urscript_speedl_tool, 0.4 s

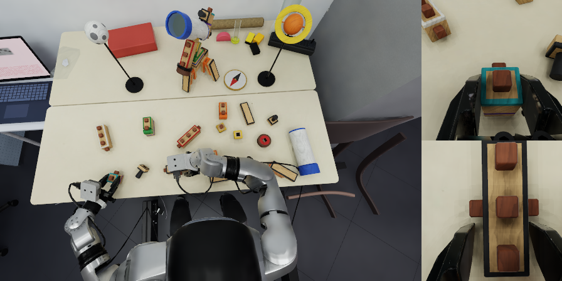R -97 688 86, -48 87 -9, -17 1 99, 48. L -346 662 47, 22 49 84, 97 0 -25, 31. Camera 703, 0 96 27, 100 0 0

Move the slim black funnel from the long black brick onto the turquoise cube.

speedl(in_tool([0.009, 0.000, -0.068, 0.00, 0.00, 0.00]), a=5) # right
rq_move(108) # right
speedl(in_tool([0.150, -0.092, 0.042, 0.59, 0.05, -0.35]), a=5) # left
rq_move(193) # left
